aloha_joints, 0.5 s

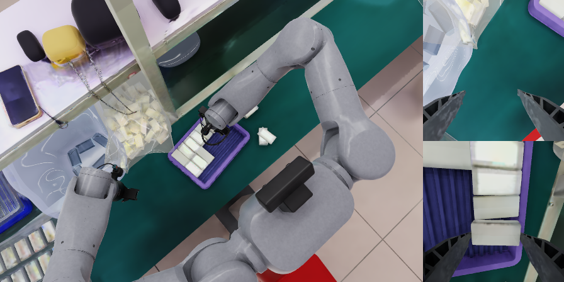R joints 6 -67 -50 -103 58 39 5, 368 -82 43, 21 4 -98, 96 17 22, 68. L joints -33 -29 64 -103 -66 49 -26, 348 333 132, 0 0 -100, -77 -63 0, 81. Camera 120 124 1089, 18 -15 -97, -64 -77 0
[-0.570, -0.500, 1.122, -1.805, -1.155, 0.847, -0.456, 0.98, 0.110, -1.162, -0.867, -1.801, 1.010, 0.688, 0.094, 0.82]

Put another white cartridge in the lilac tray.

[-0.570, -0.500, 1.122, -1.805, -1.155, 0.847, -0.456, 1.00, 0.093, -1.183, -0.863, -1.784, 1.018, 0.693, 0.095, 1.00]
